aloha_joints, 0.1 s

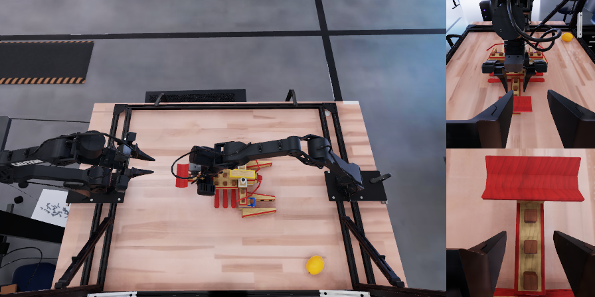R joints -3 132 109 -35 -2 -3, 22 106 74, 0 51 -86, 100 1 0, 49. L joints 3 29 42 -42 4 0, -3 241 253, -2 -88 -48, -100 1 1, 37. Camera -301 15 1024, 42 0 -91, -1 -100 0
[0.047, 0.500, 0.736, -0.740, 0.063, 0.004, 0.46, -0.045, 2.312, 1.899, -0.615, -0.029, -0.046, 0.61]

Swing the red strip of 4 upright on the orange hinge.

[0.052, 0.525, 0.739, -0.743, 0.068, 0.010, 0.46, -0.044, 2.329, 1.912, -0.612, -0.028, -0.044, 0.61]
